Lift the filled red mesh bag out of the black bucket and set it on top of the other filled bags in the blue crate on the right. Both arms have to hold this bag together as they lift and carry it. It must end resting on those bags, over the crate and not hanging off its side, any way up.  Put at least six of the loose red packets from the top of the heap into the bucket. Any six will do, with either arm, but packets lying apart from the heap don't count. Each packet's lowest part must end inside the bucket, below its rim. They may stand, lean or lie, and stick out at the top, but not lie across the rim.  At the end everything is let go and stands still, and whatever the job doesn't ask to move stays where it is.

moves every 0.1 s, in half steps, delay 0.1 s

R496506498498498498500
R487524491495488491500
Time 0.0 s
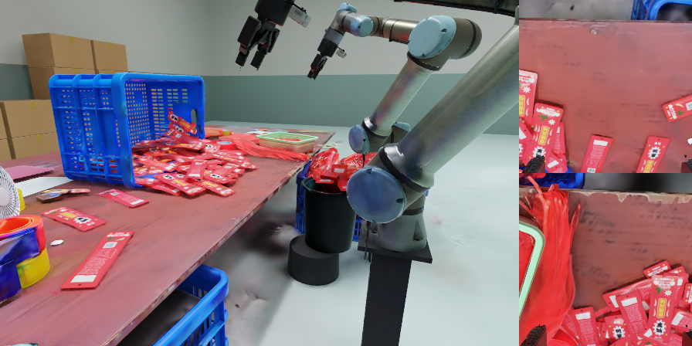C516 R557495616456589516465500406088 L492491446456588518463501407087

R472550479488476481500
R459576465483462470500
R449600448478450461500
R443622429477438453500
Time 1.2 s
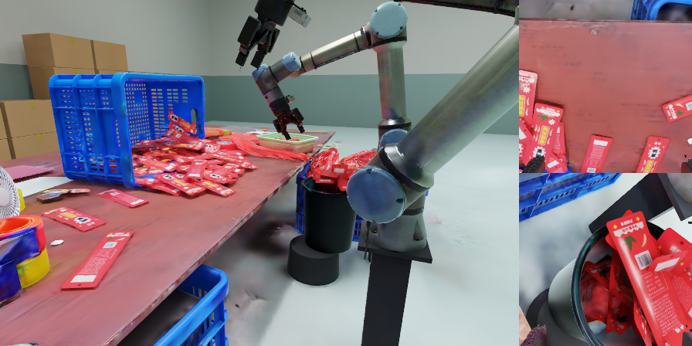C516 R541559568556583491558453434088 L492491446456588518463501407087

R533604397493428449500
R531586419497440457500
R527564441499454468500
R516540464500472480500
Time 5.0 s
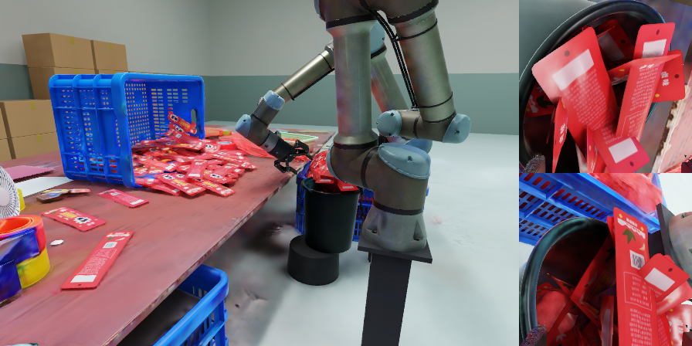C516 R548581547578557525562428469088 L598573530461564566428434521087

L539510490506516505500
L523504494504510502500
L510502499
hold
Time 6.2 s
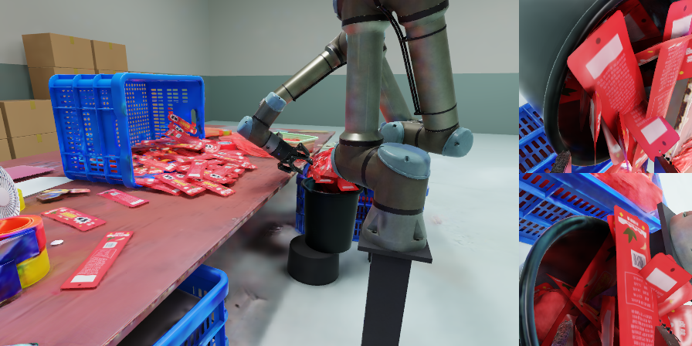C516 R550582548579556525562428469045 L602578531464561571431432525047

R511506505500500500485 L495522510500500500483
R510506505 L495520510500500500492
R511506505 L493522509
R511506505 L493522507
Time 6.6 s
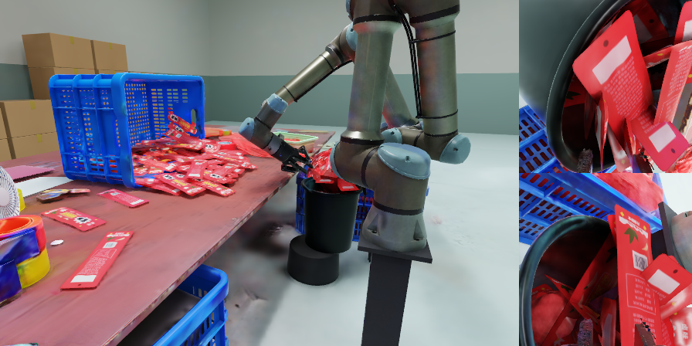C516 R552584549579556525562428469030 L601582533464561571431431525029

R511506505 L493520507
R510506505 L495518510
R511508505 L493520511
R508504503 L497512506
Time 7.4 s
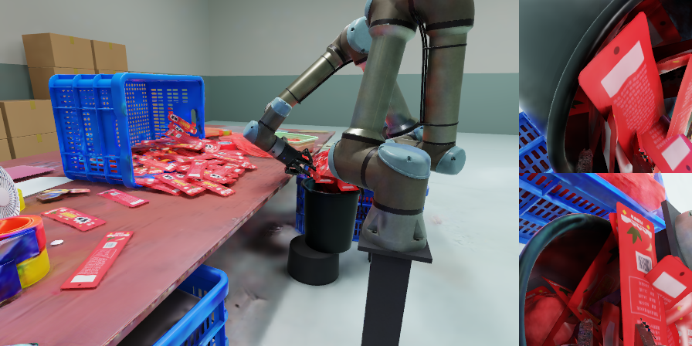C516 R556587550579556525562428469030 L599587536464561571432431525029

R510504505 L497510510
R508504505 L497508508
R508504503 L497508508
R506502503 L497506506
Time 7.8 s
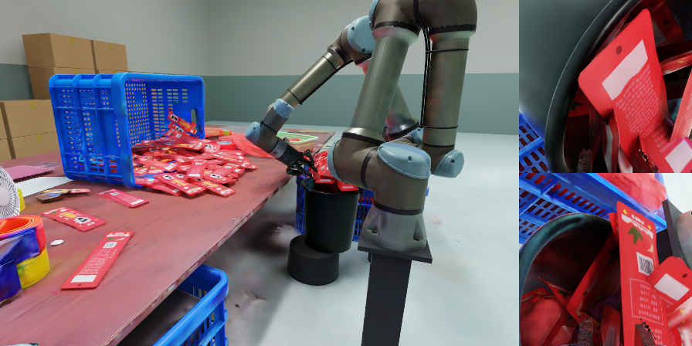C516 R557588550579556525562428469030 L598589537464561571432431525029

R506502503 L497506506
R506502503 L497504506
R504502502 L499504506
R504500502 L500504504
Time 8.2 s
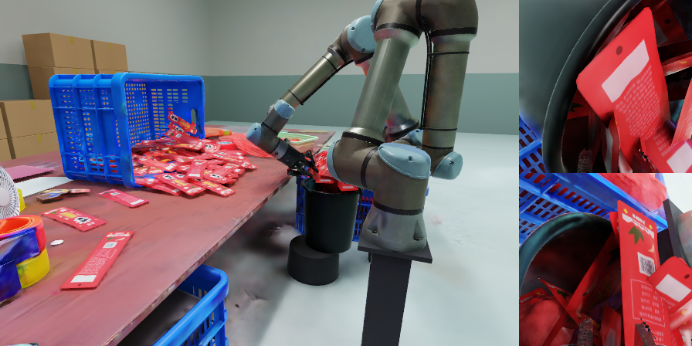C516 R558589551579556525562428469030 L597589538464561571432431525029

R504500502 L500504504
R506502501 L500504504
R504502500 L500504504
R504502502 L500504504
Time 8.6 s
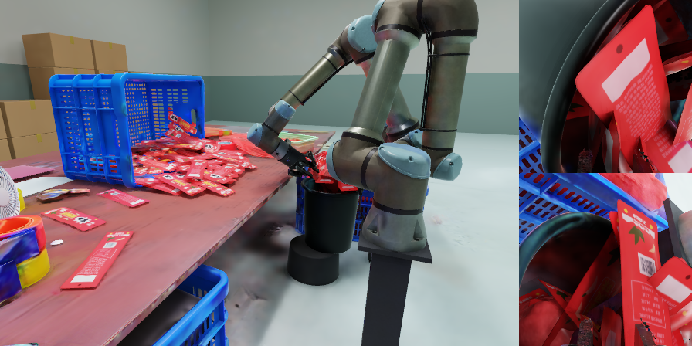C516 R559589551579556525562428469030 L597590539464561571432431525029

R504500502 L498504504
R504500502 L499504506
R504500500 L500504504
R504502502 L500504504
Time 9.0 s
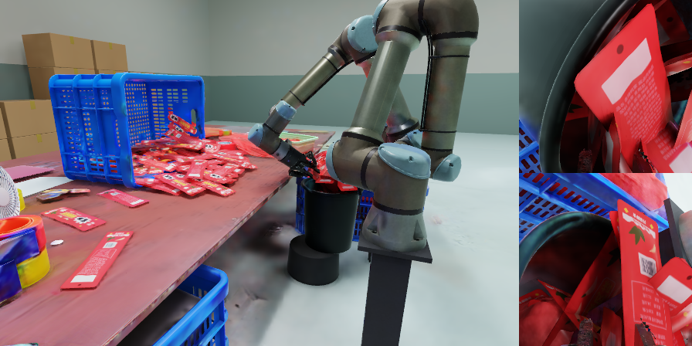C516 R560589551579556525562428469030 L597591540464561571432431525029

R504502502 L498504504
R504500502 L498504504
R502500500502500502470 L500502504498500502470
R502498500502500502470 L502502502498500502470
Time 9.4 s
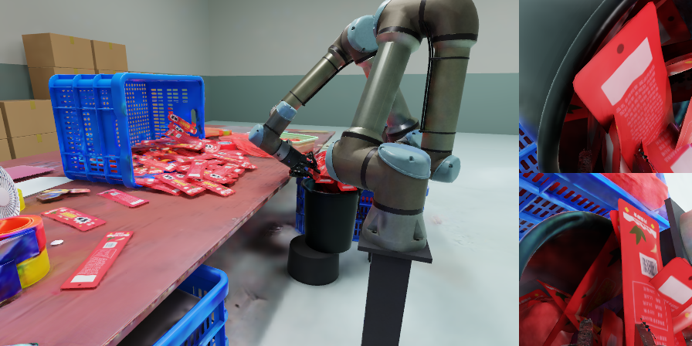C516 R560590551579556525562428469029 L596591540464561570432431525029

R500498500500500502472 L502500500500500500471
R500498500500500500487 L502500500500500498485
R498500502500500500492 L502500500500500498491
R498500502500500500491 L504500500500500500491
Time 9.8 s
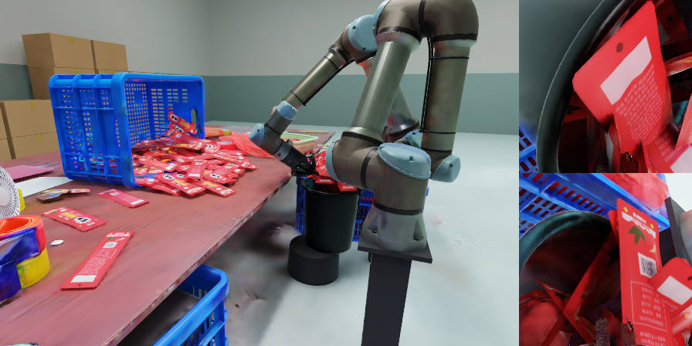C516 R561590551578557525562428469009 L596591540464561570432431525009

R498498502500500500491 L502500500500500500491
hold
hold
hold
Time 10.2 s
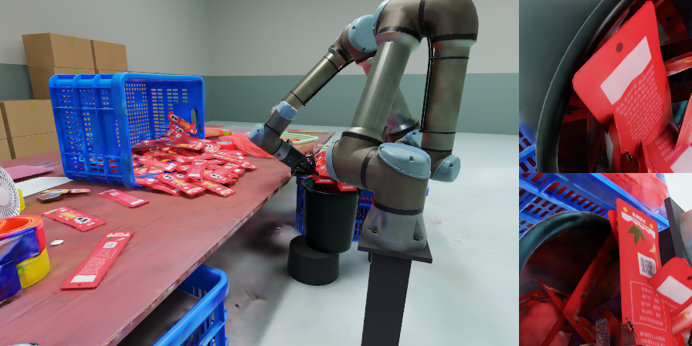C516 R561590551579557525562428469009 L596591540463561570432431525009

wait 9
R500454504500504502491 L502456496500504500491
R499408506500508502491 L501410494500508500491
R499372508500512502491 L499372492500512498491
R497374506500512500491 L499374494500512498491
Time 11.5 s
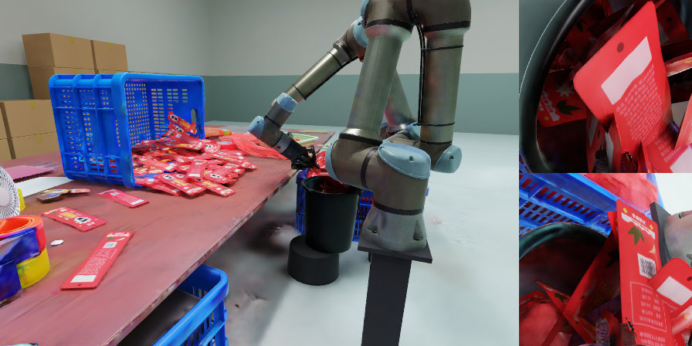C516 R561577552579557522561428467009 L596579539466561571434431528009

R499374506500512500491 L499374492500512498491
R499374508502512500491 L499374494500512498491
R499372508502512502491 L499372492500512498491
R499374508502512502491 L499374494500512498491
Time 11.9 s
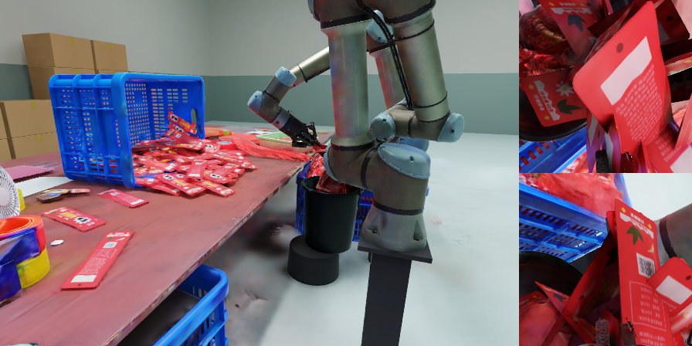C516 R561554553581556516558428461009 L595556538472562573436431533009

R499376512500512502491 L498376496502514498491
R500378518500514502491 L496378500500516498491
R498386534500520502491 L491386511500520498491
R499392548500524502491 L488392519500524498491
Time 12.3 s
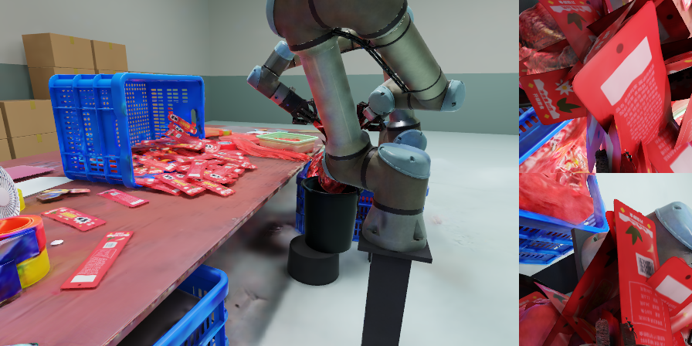C516 R561532556582557508554428457009 L594534538479562576439431539009

R499402568500530500491 L480402534500530500491
R499406580500534500491 L477406542500534500491
R500414597502538500491 L472416555500540500491
R503418603502540500491 L469420561500542498491
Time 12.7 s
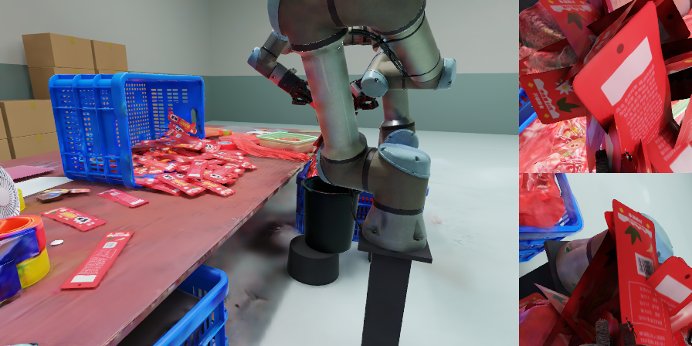C516 R561515570582556491543428446009 L589517545495562579448431551009

R504420609502542502491 L466422569500544498491
R506420607500542502491 L464422569500542500491
R509428606500542500491 L464428571500542500491
R511432604500542500491 L464432573500544500491
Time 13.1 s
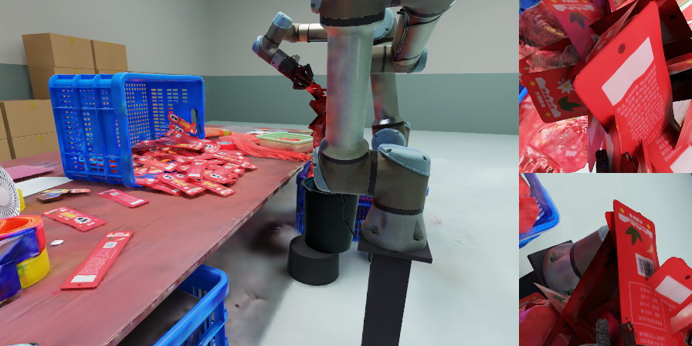C516 R562501589576557469528428437009 L582503557516562577464431563009

R512458578500532500491 L476456556500532498491
R511476549500522500491 L486476537500522500491
R511494527500512498491 L498492522500512500491
R511492529500512500491 L495490524500514500491
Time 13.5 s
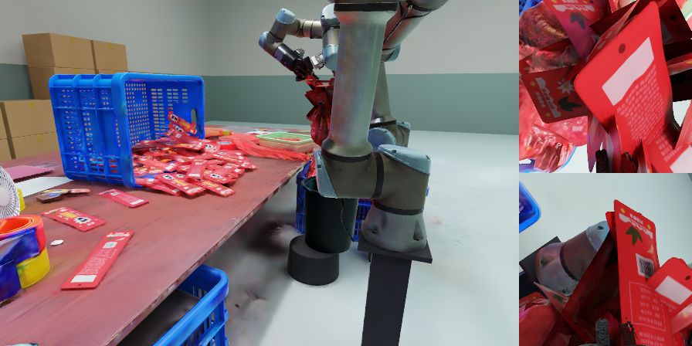C516 R563495600570557457517428433010 L579497566529562573475432568008

R511492529500512500491 L496490522502512498491
R511490529500514500491 L493490523502514498492
R509492525500512500491 L496492520500512500491
R513496526500512500491 L498496520500512500491
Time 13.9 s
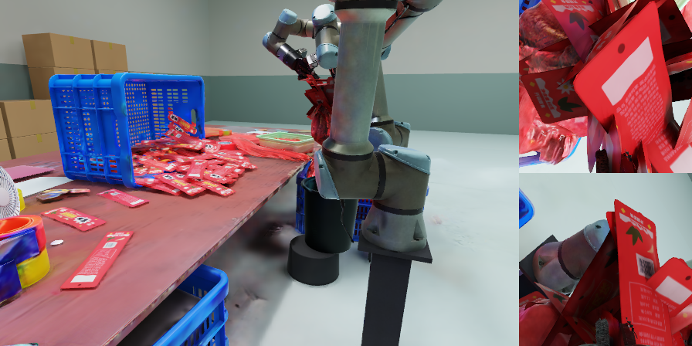C516 R565494606567557452512428431010 L578496570535561571480431570008

R515500526500512500491 L500500520500510500491
R517504528500512500491 L499502524500512500491
R517504528500512500491 L499504524500512500491
R517504528500512500491 L500504522500514500491
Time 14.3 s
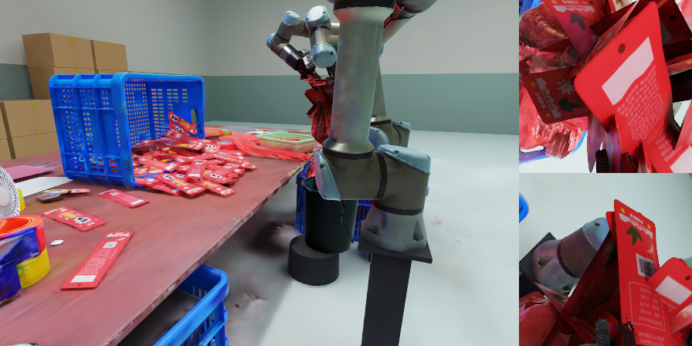C516 R568495611563557447507428431009 L578497574540562568485432571008

R517502528500512498491 L500502522500514498491
R515504526500512498491 L500502522500512500491
R516508524500512500491 L502506522500510500491
R518510524502512500491 L504508521500510500492
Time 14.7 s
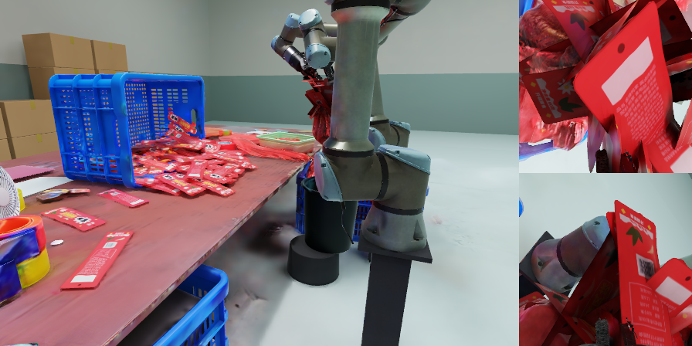C516 R570496615559557442501428431010 L577498578545562565491431572008

R520512524502510500491 L504510521500512498491
R520510524502510500491 L504510521500512498491
R521510524500510500491 L504510521500512500491
R520510524500512500491 L504510523500512500491
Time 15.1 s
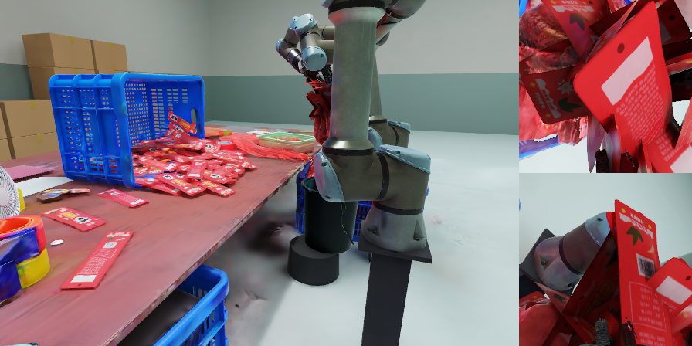C516 R573498619554557438496428431009 L578500582550562561496431573008

R520510524500512500491 L504510521500512500491
R516508520500510500491 L502510518500510500491
R518510518500510500491 L504510517500510500491
R520512518500510500491 L504512517500510498491
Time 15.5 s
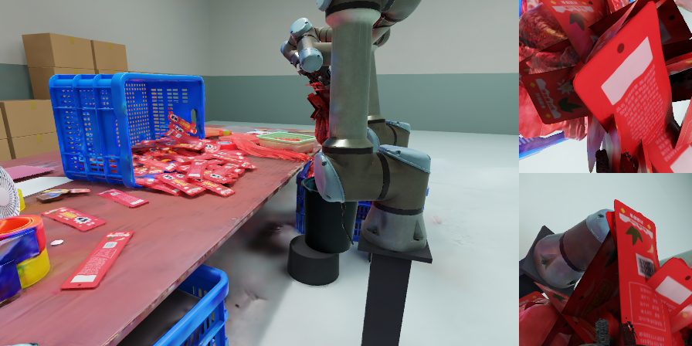C516 R576500623550557435492428431010 L578502585554562558501431573008

R522514520500512500491 L504514519500512498492
R522512520502510500491 L504512521500512500492
R522512520502510500491 L504514521500512500491
R522514520502510500491 L506514521500512500491
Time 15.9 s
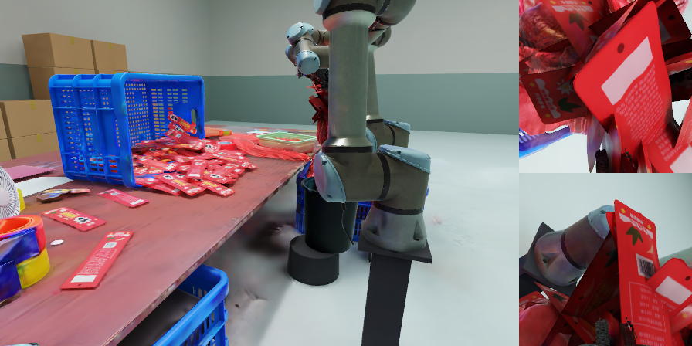C516 R580503627545557431487428432009 L579505589558562553506431572008

R522512520500512500491 L506512521500512498491
R518510516500510500491 L504510517500508500491
R519510514500510500491 L504510515500508500491
R519514514500510500491 L504514515500510500491
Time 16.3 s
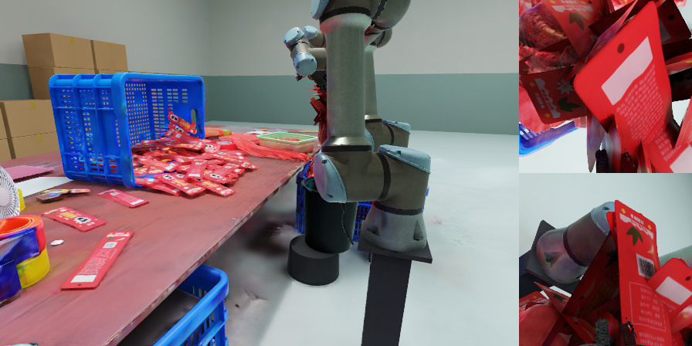C516 R583505630541557428483428433010 L580507592561562550510431572009

R524516519502512500491 L506516519500512500491
R524514517502512500491 L508516519500512498491
R524514517502510500491 L508514519500510500491
R524514517500510498491 L508514519500512498491
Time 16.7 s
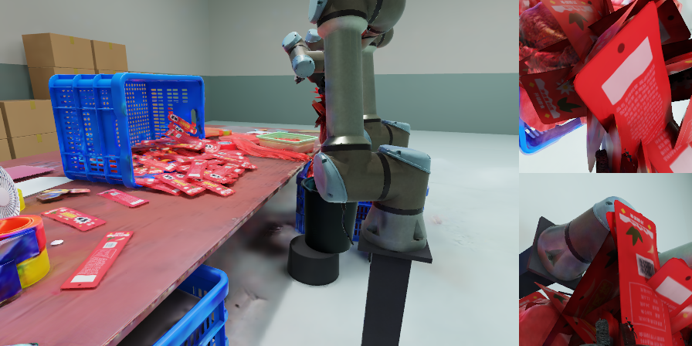C516 R587508633535557426478428434009 L581510596565561545516431571009

R522516517500510498491 L506516519500512500491
R521512514500510500491 L506514517500510498491
R521514514500510500491 L504514515500508500491
R523514513500510500491 L506514515498510500491
